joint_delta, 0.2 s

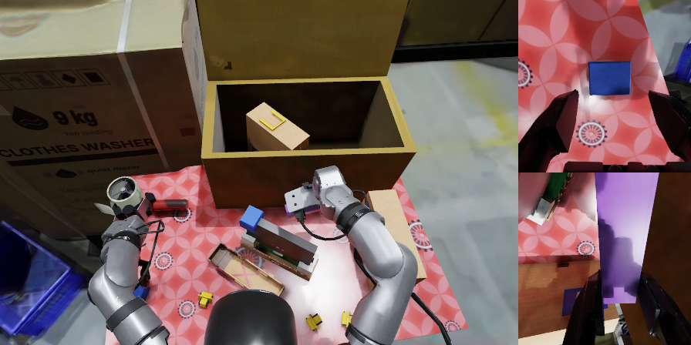R joints -126 -50 118 19 36 22 64, 376 -154 193, 24 -11 -96, 95 21 22, 31. L joints -106 63 -137 33 104 -68 53, 217 332 66, -33 8 -94, 25 97 -1, 70. Camera 3 0 899, 55 1 -83, 0 -100 0

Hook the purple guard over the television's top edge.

R486536478497576650498469 L500500500500500500500501
